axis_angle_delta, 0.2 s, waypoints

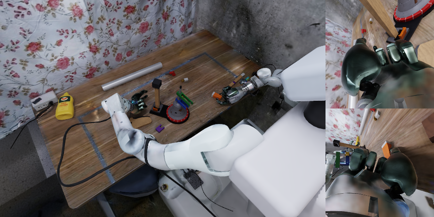R 384 -289 11, 68 22 -70, 31 -95 0, 24, tips 43 -139 242, 43 -175 243, 37 -138 147, 59 -137 142, 72 -143 123. L 624 104 89, 10 -99 -2, 7 3 -100, 34, tips -34 149 231, -32 194 230, -9 153 138, 12 156 132, 27 165 118. Camera -57 482 1002, 47 -35 -81, -59 -80 0

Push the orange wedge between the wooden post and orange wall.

right position: -0.2 0.1 0.3; gripper: 0.0
left position: 0.0 0.0 0.0; rotation: 0.70 0.64 0.30 0.1; gripper: 3.6; thumb: 0.0 0.0 0.0; ring: 0.0 0.0 0.0
